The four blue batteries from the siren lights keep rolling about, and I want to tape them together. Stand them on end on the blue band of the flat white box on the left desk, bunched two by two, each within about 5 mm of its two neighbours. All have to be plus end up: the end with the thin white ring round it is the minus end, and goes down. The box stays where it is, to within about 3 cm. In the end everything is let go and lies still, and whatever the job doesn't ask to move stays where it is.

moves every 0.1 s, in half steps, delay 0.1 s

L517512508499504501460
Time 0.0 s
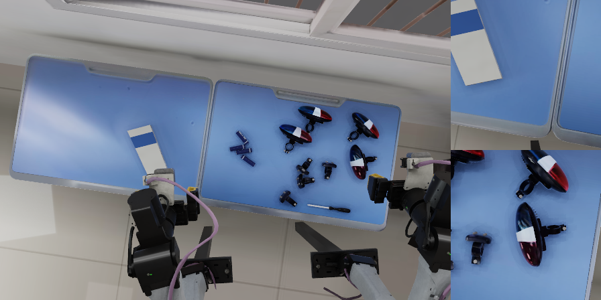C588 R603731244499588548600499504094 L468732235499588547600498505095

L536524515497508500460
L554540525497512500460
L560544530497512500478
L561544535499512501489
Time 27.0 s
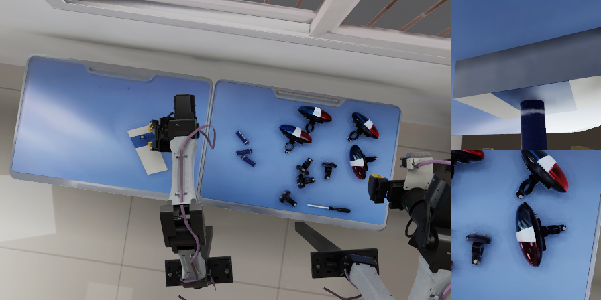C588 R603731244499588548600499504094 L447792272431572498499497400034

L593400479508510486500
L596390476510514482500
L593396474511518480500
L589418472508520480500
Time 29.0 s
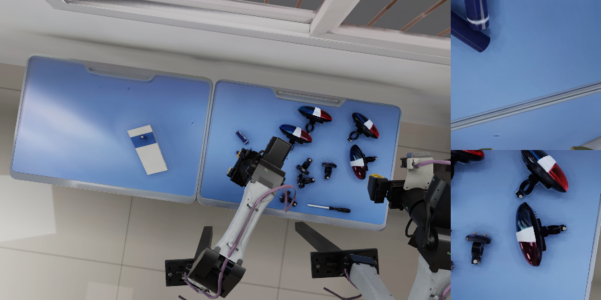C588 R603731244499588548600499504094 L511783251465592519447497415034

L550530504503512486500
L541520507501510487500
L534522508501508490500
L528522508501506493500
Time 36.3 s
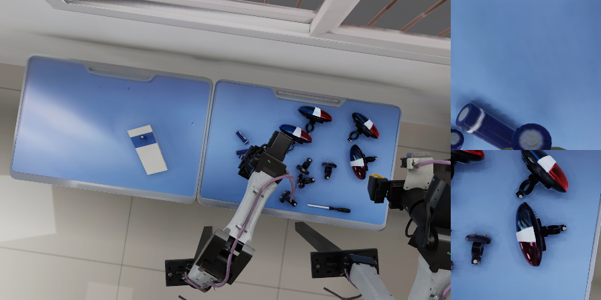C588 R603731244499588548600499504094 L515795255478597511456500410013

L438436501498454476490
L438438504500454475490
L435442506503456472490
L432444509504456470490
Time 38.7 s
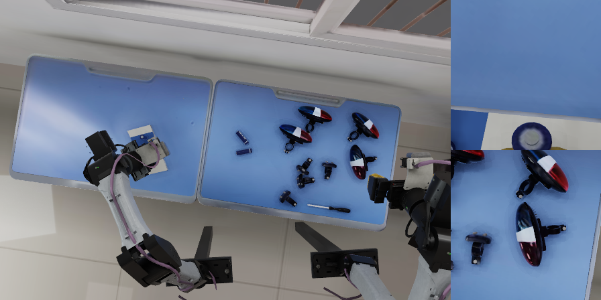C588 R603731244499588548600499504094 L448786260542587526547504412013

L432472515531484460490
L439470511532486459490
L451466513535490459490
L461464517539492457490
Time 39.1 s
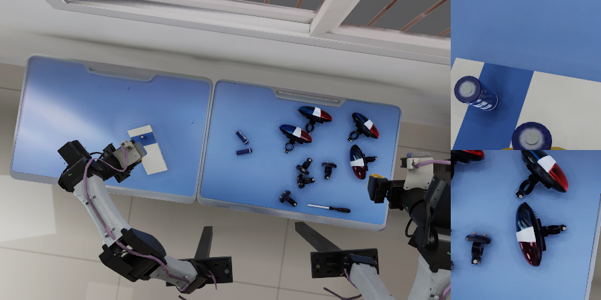C588 R603731244499588548600499504094 L436787261553575540556504417013

L465464516539492457490
L473468522541490456490
L479470524542488457490
L495476528536488466490
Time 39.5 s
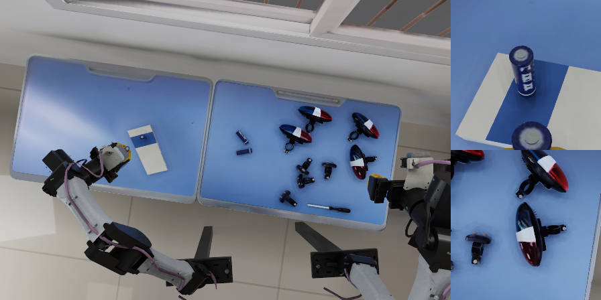C588 R603731244499588548600499504094 L429788263564555554562505422013

L506476531531490474490
L509478531527492481490
L507484527522492483490
L505486524518492484490
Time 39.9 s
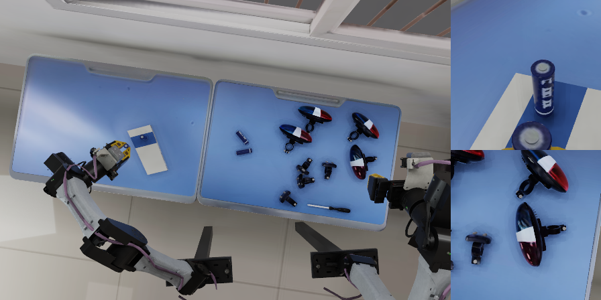C588 R603731244499588548600499504094 L429788266566543562566507425013

L509484514510494484490
L511482506503496483490
L513478498498496482490
L511480497500496483490
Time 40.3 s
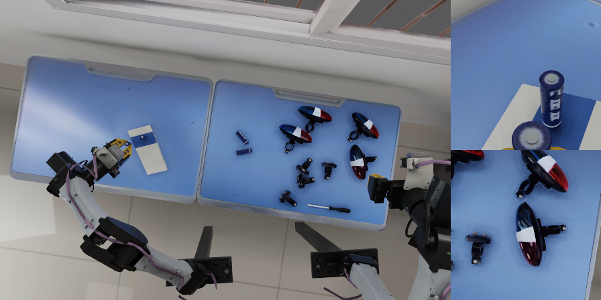C588 R603731244499588548600499504094 L430788267566540563567506426013

L511480497498496484490
L510482498501498487490
L507480499503498489490
L506478500503498489490
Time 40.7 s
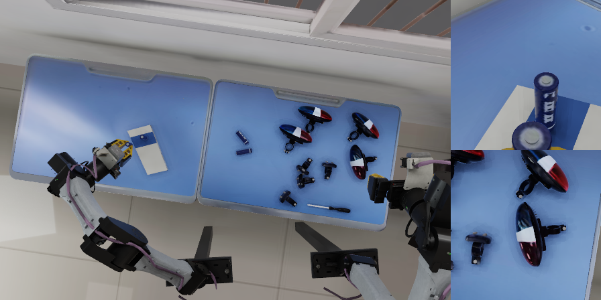C588 R603731244499588548600499504094 L431788266567539563568503426013

L504480501504498490490
L504480501503498491490
L503480503503498491490
L503480503504498493490
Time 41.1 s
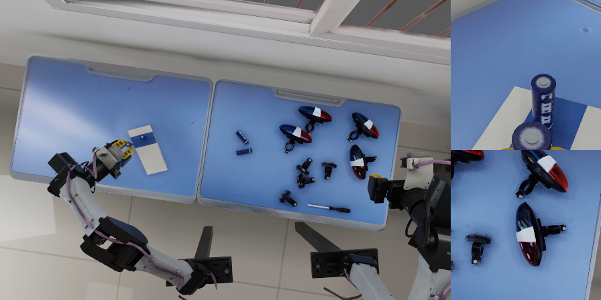C588 R603731244499588548600499504094 L431788266567539563568502426013

L503480503504498493490
L503480503504498493490
L503480503504498493490
L503480503504498493490
L503482503504498493490
L501484501503498494490
L501488501
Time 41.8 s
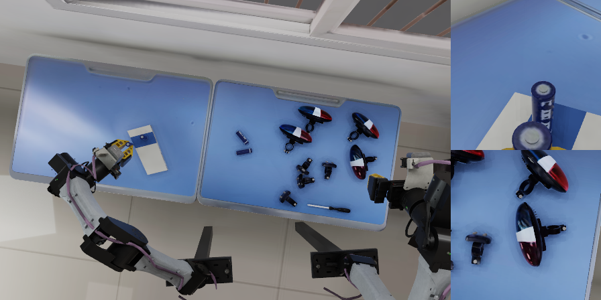C588 R603731244499588548600499504094 L431787266568536564568501427013

L500490500
L500492500
L500492500
L500492500
L500492500
L500492500
L500492500
L500492500
L500494500
L500494500
L509504506
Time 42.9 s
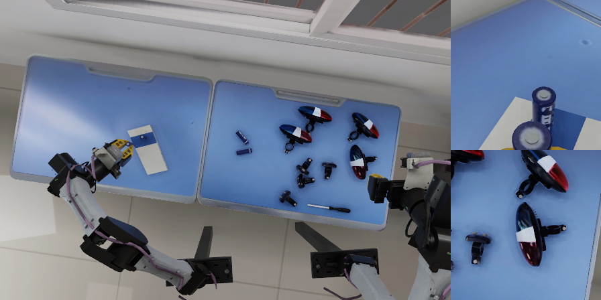C588 R603731244499588548600499504094 L431787267568535564568501427013

L514514511
L516514513
L511512517504500504490
L504508518507500507490
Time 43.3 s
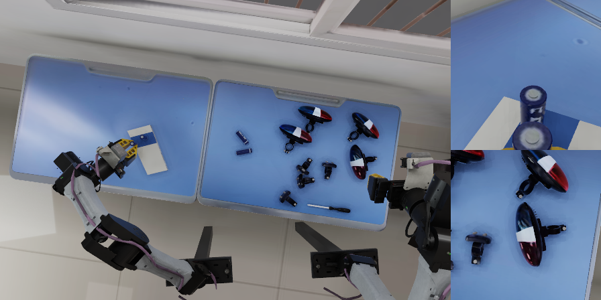C588 R603731244499588548600499504094 L434790267569535563568497427013

L502506516507500507490
L500506514507500507490
L502506513506500506490
L502508510506500506490
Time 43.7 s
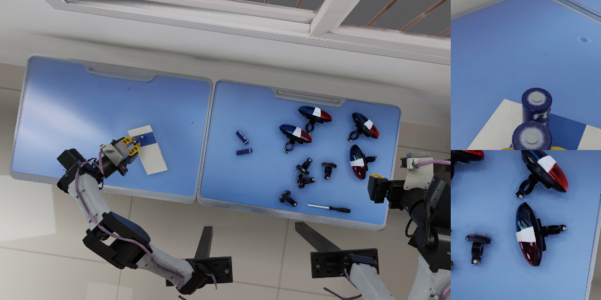C588 R603731244499588548600499504094 L436792269569535563568498427013

L502508510506500506490
L502510510506500506490
L499506510506500506490
L496502507506500506490
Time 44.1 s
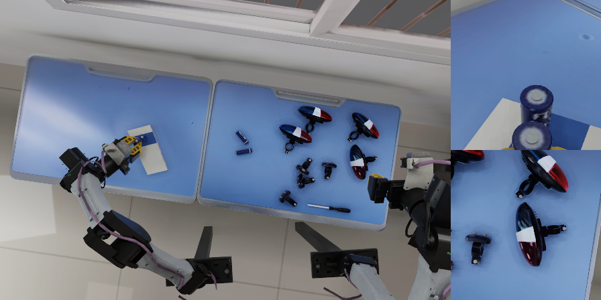C588 R603731244499588548600499504094 L436794270569535564568498427013

L494500506504500504490
L496500504
L496500504
L496500504
L496500504
L496500504
L496500504
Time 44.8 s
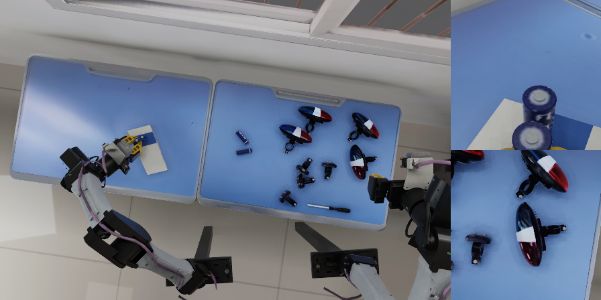C588 R603731244499588548600499504094 L436794270569535564568499427013

L497500503
hold
hold
hold
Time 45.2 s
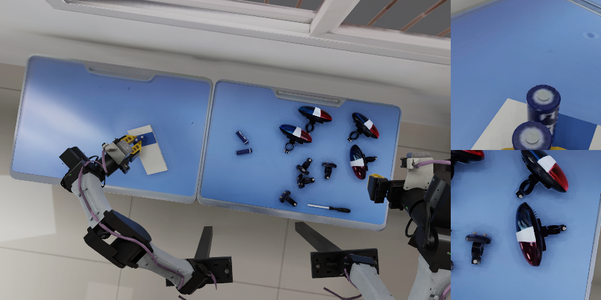C588 R603731244499588548600499504094 L436794270568535564568500427013

L500500500500500500522
L501500499500500500522
L501500499499500499517
hold
L490500493500498500500
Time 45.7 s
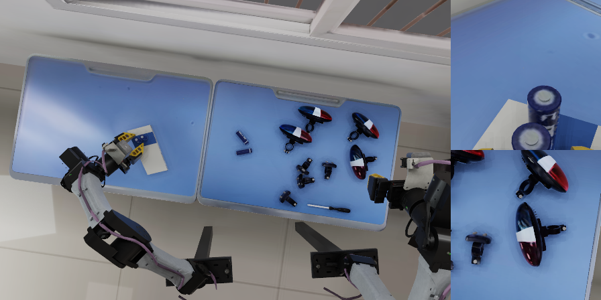C588 R603731244499588548600499504094 L436793270568534564568501427034

L481498487500494500500
L471494478500492500500
L464492471497488500500
L467482462497488503500
L476472459497492503500
L503456472490492513500
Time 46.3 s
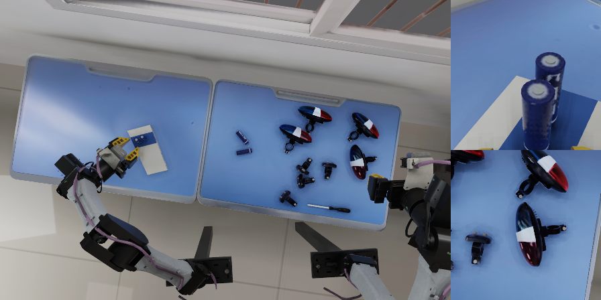C588 R603731244499588548600499504094 L431793266565534568573498431034

L524450481483490520500
L532458490478484523500
L521468504479480524500
L513486513478476523500
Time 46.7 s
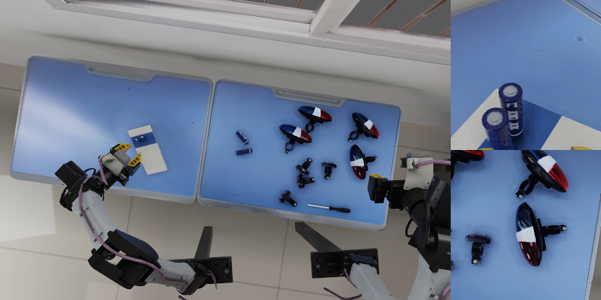C588 R603731244499588548600499504094 L437784263559542569576499435034

L506498511476472521500
L514494511472466523500
L524484515471460527500
L533476518469458529500
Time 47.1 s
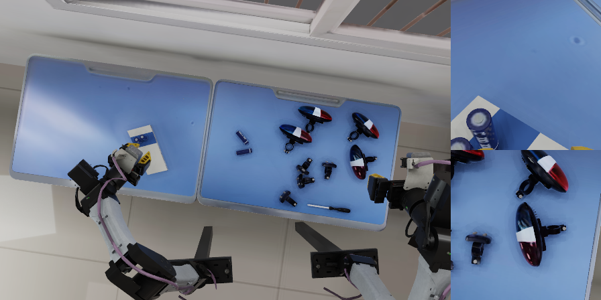C588 R603731244499588548600499504094 L444783263549555568583496444034

L530478521469454529500
L526486520466450526500
L524496515463446523500
L527500512465444522500
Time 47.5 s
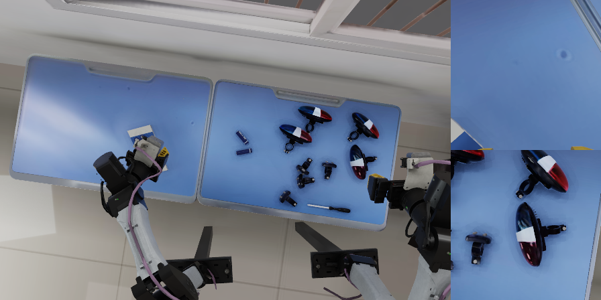C588 R603731244499588548600499504094 L456779266533570564590496457034

L528500508463444520500
L531502505462442519500
L531500505463442517500
L531490511466442517500
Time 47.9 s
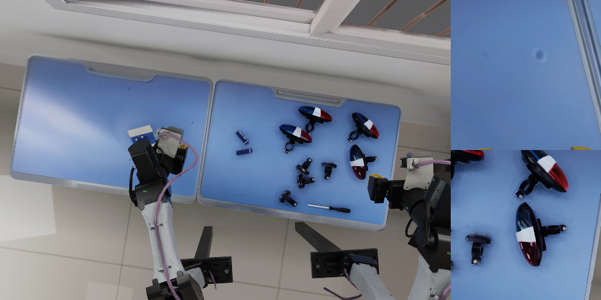C588 R603731244499588548600499504094 L467780266521581554596495472034

L531490514466442517500
L533500512463442515500
L535512507461444512500
L535514501459444510500
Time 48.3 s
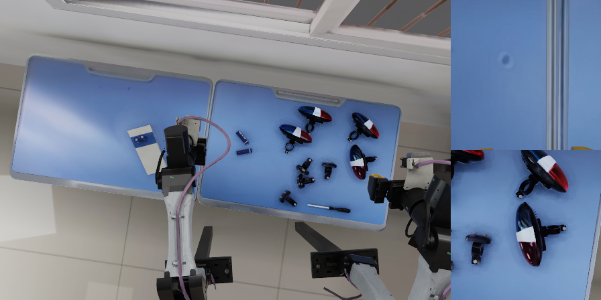C588 R603731244499588548600499504094 L480777270508590543600495492034

L538512498460444509500
L540510500462446507500
L541512498462446507500
L542514497463446506500
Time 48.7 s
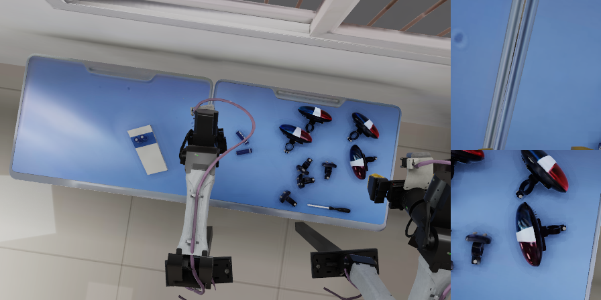C588 R603731244499588548600499504094 L493778272504597524598492516034

L542516494463446506500
L542518491465448505500
L541518492465448502500
L538524490465450499500
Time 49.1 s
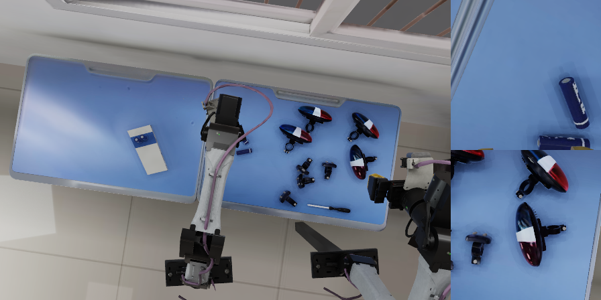C588 R603731244499588548600499504094 L504780274504600509592493538034

L537530491465452496500
L528542488467460496500
L518548487469468498500
L511548486475476500500
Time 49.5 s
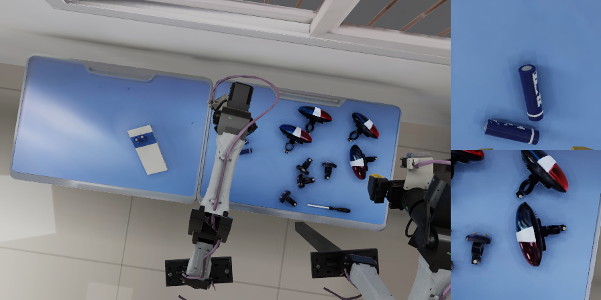C588 R603731244499588548600499504094 L511783275509600497583494555034

L507540493480482500500
L504532496486486503500
L499528499489490503500
L493528499489494503500
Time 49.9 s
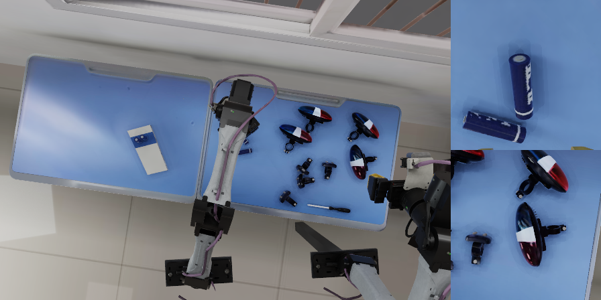C588 R603731244499588548600499504094 L515788274515598489578495563034

L490530499489496503500
L489532497489498503500
L489532497487500504500
L486526497490500504500
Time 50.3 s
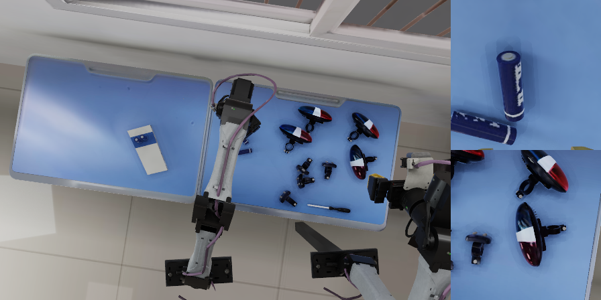C588 R603731244499588548600499504094 L517791273518597485577495564034

L482522499492500506500
L479516496494500509500
L477516497494500509500
L477516497496500510500
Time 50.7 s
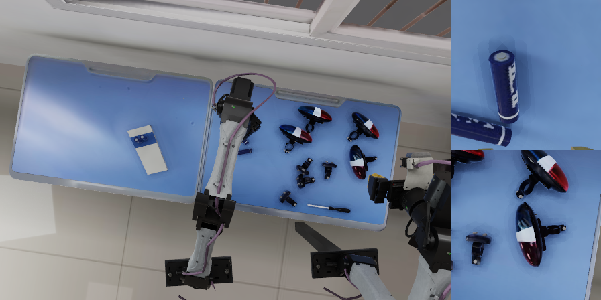C588 R603731244499588548600499504094 L518792273521596484576495564034

L477516497494500511500
L476516499494500511500
L476516499494502511500
L476516499496502510500
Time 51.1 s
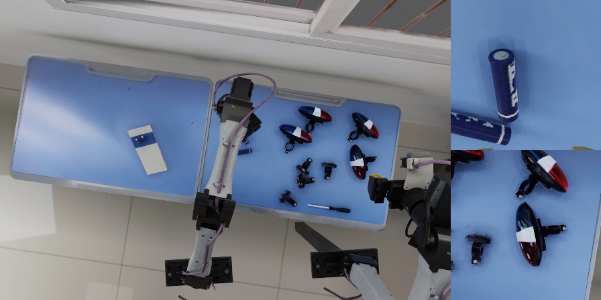C588 R603731244499588548600499504094 L518792274521596483576495564034

L476516496496502510500
L476516496496500510500
L475516497496500510500
L475516497497500511500
L475516497497500511500
L476516496497502511500
L476514499497502511500
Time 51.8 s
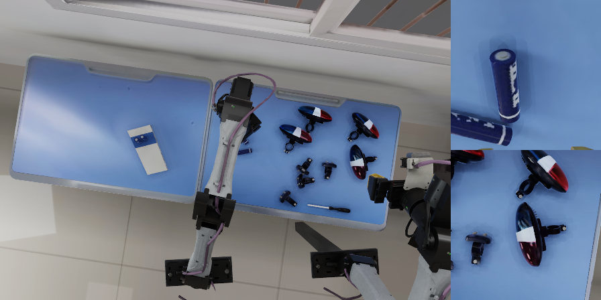C588 R603731244499588548600499504094 L518792273521596482576495565034

L477512500497502511500
L477512500497500511500
L477512500497500511500
L477514500497502511500
L477514500497502511500
L477514500497502511500
L477514500497502511500
L477514500497500511500
L477514500497500511500
L477514500497502511500
L474530492497502511500
L473544485497502511500
L473542485499502510500
L480524500506502508500
